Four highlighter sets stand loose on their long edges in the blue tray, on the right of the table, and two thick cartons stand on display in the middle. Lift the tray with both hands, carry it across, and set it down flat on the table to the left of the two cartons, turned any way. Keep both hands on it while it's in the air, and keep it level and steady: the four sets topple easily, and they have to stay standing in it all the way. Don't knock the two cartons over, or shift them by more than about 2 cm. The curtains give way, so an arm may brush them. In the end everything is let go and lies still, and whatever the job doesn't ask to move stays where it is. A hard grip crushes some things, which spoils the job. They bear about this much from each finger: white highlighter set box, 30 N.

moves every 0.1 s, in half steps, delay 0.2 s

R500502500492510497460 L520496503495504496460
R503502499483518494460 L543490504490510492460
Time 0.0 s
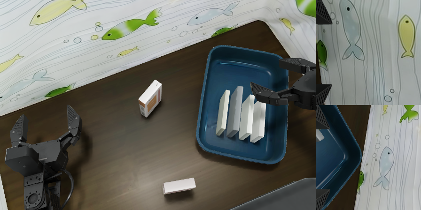C568 R566658338449560562578502562108e609643221 L424658312476525594597501524108e466651171

R494490504486518493460 L561476508488514492460e453498507
R493486508497508497460 L569474509484516490460e443500518
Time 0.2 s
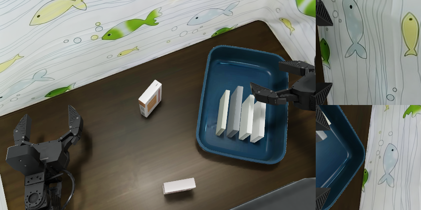C568 R567660337454564561582504558097e608644224 L427659312479529593597499522096e465651171

R490490503500500500460 L542480508491512497460
R497498501500500500467 L513484506499504502468
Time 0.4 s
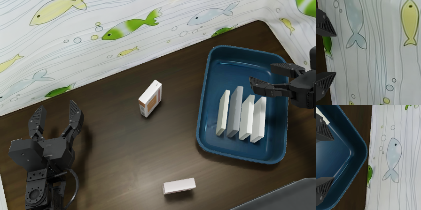C568 R567660337459568561585504553068e607646230 L433657313485536592598496518066e462651172

R499498502500500500479 L502498501500500500481
R500498500500500500492 L502498501502500501493
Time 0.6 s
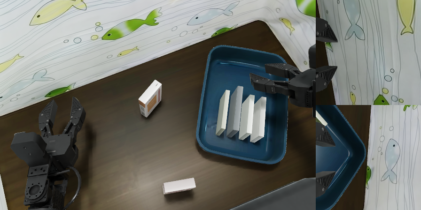C568 R567659338459568561585504553044e607647232 L436655313488538592599496515042e459651174

hold
hold
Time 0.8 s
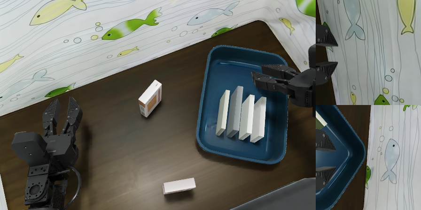C568 R567659338459567561585504553031e607647232 L436655314488537592599496515031e458651174

hold
hold
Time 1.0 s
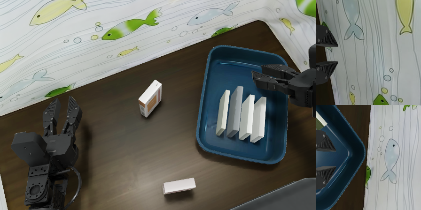C568 R567659338459567561585504553031e607647232 L436655314488537592599496515030e459651173

Re521492501
Re546480503
R512502502e561470500
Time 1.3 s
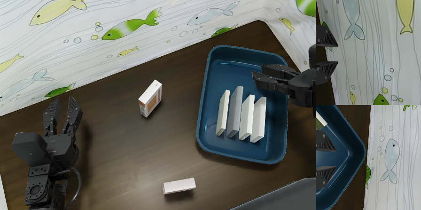C568 R566659337458567561585505553031e608646232 L437655314488537592599496515030e459651173

R519502506e566462497
R530498510501506496500e570456499
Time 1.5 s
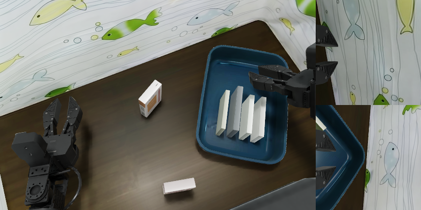C568 R563659337456567560584506555031e612644232 L437655314488537592599496515030e459651173

R539494516504508495500e575450498
R538494517504510495500e577442499
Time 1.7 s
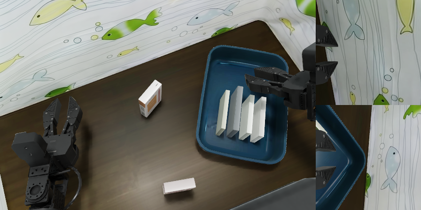C568 R562660336455567558583507556031e617641232 L437655314488537592599496515030e459651173

R531496515501510496500e577436503
R518496508501506498500e576432505
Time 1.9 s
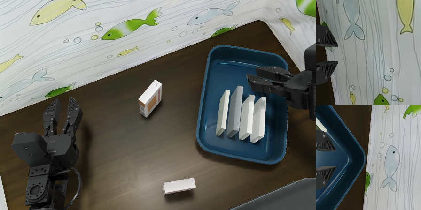C568 R563659336456567560583505556031e623638231 L437655314488537592599496515030e459651173

R513498505e575428504
R506500500e570424507
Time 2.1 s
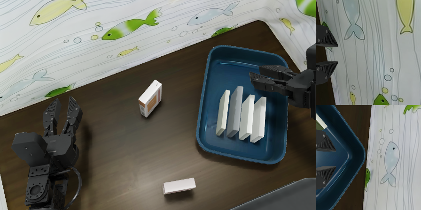C568 R565659337457567561584504554031e628633231 L437655314488537592599496515030e459651173

R504500501e566422512
hold
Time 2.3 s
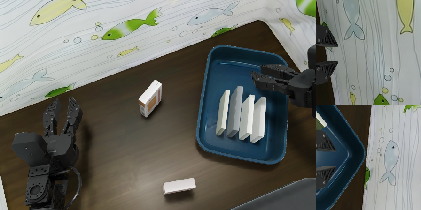C568 R566659338458567561584503554031e634628231 L437655314488537592599496515030e459651173

hold
hold
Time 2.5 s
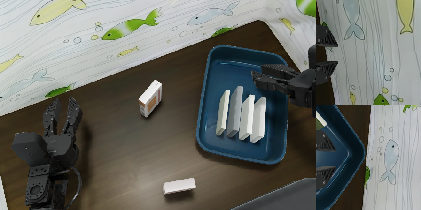C568 R567659338459567561584503554031e638624231 L437655314488537592599496515030e459651173

hold
hold
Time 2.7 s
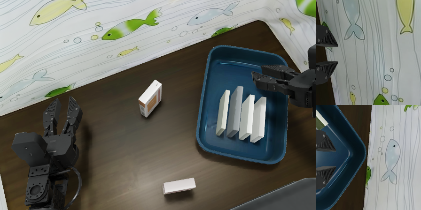C568 R567659337459567561584503553031e639622232 L437655314488537592599496515030e459651173

hold
hold
